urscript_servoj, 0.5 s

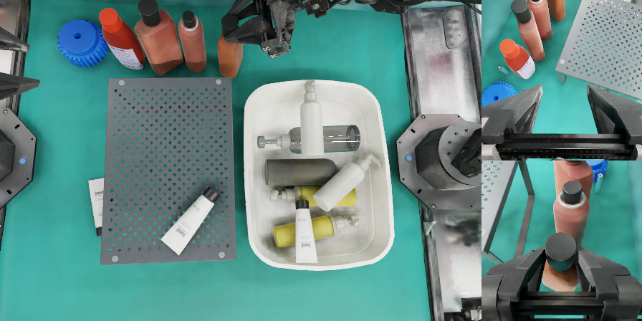R joints -42 13 24 -98 -40 71, 221 -19 144, -10 84 -53, 99 11 -2, 29. L joints 20 -58 47 1 54 -2, 78 259 277, 26 -67 -69, -93 -36 0, 49. Camera -127 -8 691, 18 -5 -98, 0 -100 5
servoj([-0.7329, 0.2206, 0.4103, -1.7094, -0.7002, 1.2451]) # right
rq_move(144) # right
servoj([0.3447, -1.0057, 0.8199, 0.0146, 0.9426, -0.0297]) # left
rq_move(63) # left

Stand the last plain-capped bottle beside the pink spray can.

servoj([-0.7286, 0.2234, 0.3923, -1.6702, -0.6830, 1.2151]) # right
rq_move(255) # right
rq_move(62) # left
